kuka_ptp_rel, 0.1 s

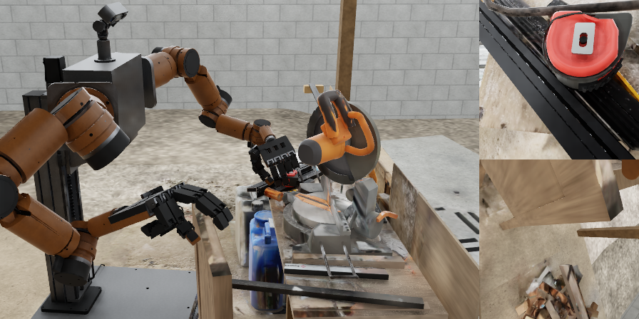R joints 39 -57 73 104 -108 -101 -41, 348 -685 309, 62 -2 -79, -45 81 -38, 122, tips -94 -55 162, -156 -183 141, -133 -207 138, -37 -90 43, -19 -109 35. L joints -95 -59 -87 78 -121 -50 -67, 497 254 52, 8 11 -99, 80 -60 0, 26, tips -97 80 143, -87 103 144, -63 120 143, -36 90 43, -18 109 35. Camera 553 -1776 902, -9 93 -34, 99 10 0

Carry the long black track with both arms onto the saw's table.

R: PTP_REL {A1 -1.10, A2 1.53, A3 0.93, A4 0.40, A5 0.49, A6 0.74, A7 0.41}
R: GRIP(121.0)
L: PTP_REL {A1 0.07, A2 -0.11, A3 0.07, A4 0.09, A5 0.10, A6 0.16, A7 -0.01}
L: GRIP(25.1)
